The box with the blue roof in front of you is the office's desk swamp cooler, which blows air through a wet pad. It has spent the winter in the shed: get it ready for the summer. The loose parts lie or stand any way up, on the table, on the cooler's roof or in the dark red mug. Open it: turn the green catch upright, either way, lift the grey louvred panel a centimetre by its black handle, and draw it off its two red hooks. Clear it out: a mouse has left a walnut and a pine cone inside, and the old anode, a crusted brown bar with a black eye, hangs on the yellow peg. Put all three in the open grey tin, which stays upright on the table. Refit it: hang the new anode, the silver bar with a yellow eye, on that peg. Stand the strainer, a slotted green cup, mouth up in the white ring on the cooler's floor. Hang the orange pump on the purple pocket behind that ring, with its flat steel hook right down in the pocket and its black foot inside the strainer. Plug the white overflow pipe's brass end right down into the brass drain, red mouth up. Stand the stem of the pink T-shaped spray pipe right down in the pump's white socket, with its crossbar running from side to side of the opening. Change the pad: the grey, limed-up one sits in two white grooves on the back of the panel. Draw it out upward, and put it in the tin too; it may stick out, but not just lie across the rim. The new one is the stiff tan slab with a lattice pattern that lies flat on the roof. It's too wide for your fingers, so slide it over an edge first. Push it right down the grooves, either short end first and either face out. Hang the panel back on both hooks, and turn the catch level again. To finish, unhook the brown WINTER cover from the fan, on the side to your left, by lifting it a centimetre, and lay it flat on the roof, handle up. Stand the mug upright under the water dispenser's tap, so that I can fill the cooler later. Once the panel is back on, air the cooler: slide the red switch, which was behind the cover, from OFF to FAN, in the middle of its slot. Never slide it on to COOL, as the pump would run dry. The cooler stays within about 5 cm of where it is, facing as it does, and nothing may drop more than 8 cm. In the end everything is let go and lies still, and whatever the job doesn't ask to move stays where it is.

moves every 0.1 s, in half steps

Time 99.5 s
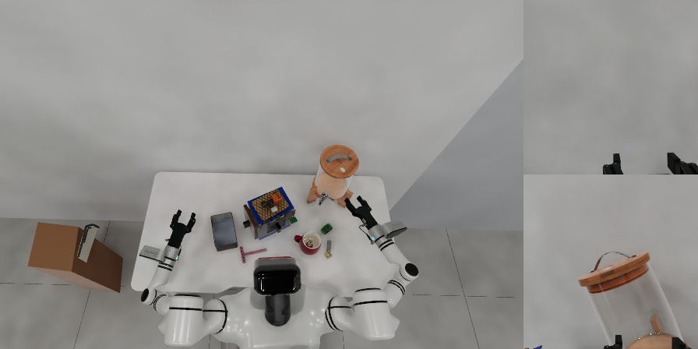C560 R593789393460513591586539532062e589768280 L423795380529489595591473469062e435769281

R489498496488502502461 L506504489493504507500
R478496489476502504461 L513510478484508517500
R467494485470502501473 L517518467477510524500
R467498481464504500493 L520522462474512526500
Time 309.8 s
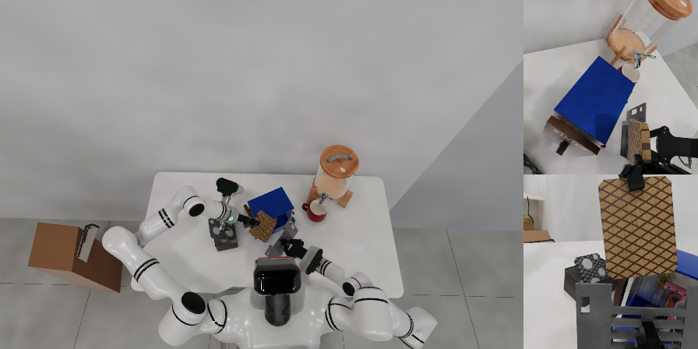C560 R522813354437551559559482579014e610754269 L496774361554583512574459447010e407708320

L533488503507520533491
L523492502505512519491
L522496497503506508491
L513506494
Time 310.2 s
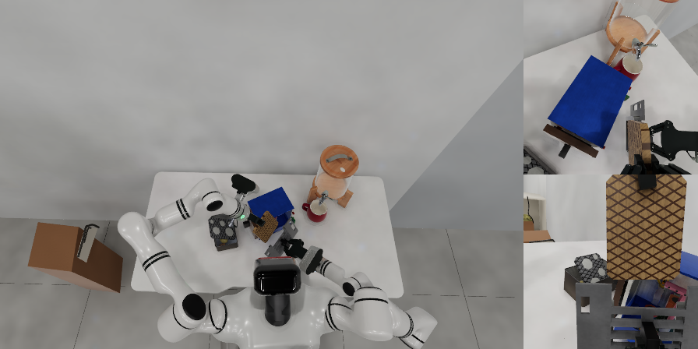C560 R522813354437551559559482579014e610754269 L500773360544589511575470441010e417702328

L517504493502504502491
L515504496
L517502495502502502491
L515502494501502504491
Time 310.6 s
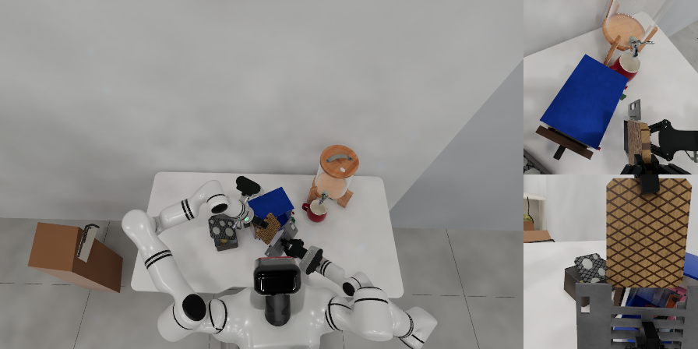C560 R522813354437551559559482579014e610754269 L502774359543590511575471440010e419702330

L515502494
L512502498
L506502501
hold
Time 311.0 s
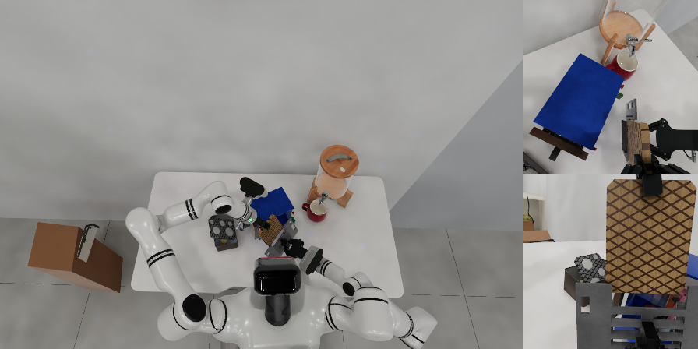C560 R522813354437551559559482579014e610754269 L504775358542590510574472439010e421702331

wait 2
L509500503502500502491
L516500501
L516508499
L510516500
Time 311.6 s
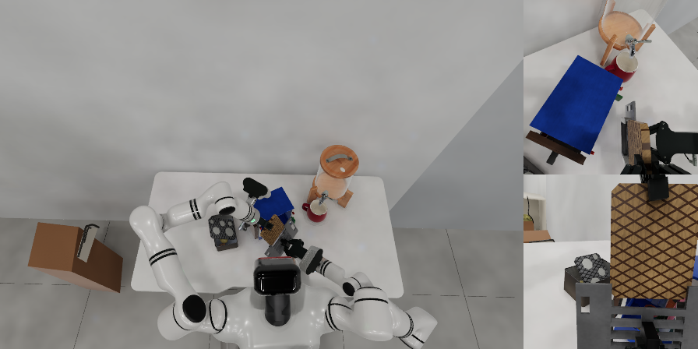C560 R522813354437551559559482579014e610754269 L506776358541590511575473439010e423702332

L508528501
L510534500
L516548497
L520556499
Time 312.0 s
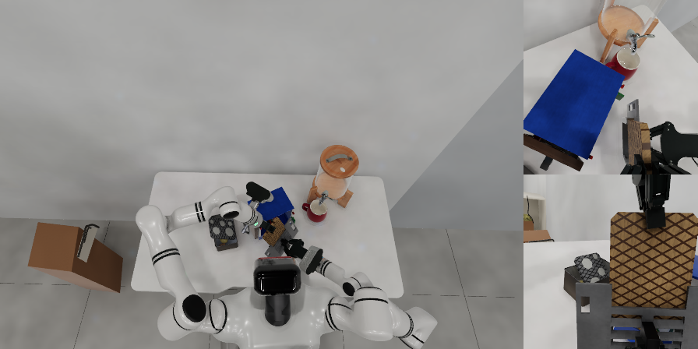C560 R522813354437551559559482579014e610754269 L509784358541590511575473439010e425706333

L520560499
L520556499
L512536500
L510530498
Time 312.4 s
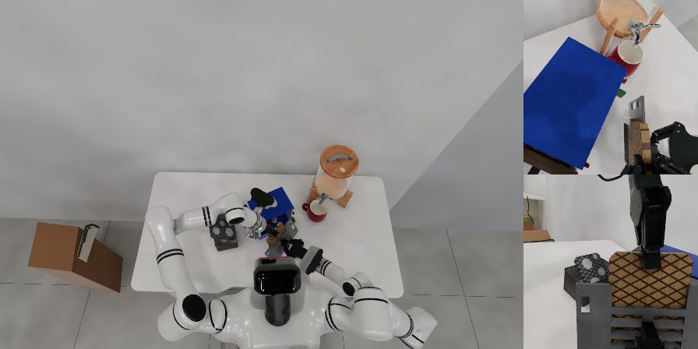C560 R522813354437551559559482579014e610754269 L512793358541590511575473439010e428713334

L510530500
L510530498
L510524500e510528500
L506516499e506522499
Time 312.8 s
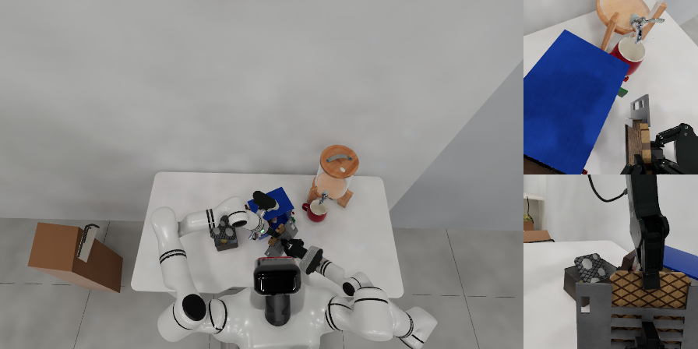C560 R522813354437551559559482579014e610754269 L514798358541590511575473439010e430717335

L504512499
L504512501
L506516499
L506516499
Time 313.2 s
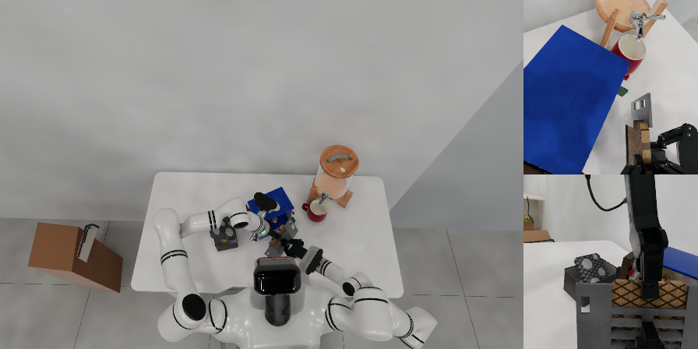C560 R522813354437551559559482579014e610754269 L515801358541590511575473439010e431719335

L504514499
L504510499
L502504500
hold
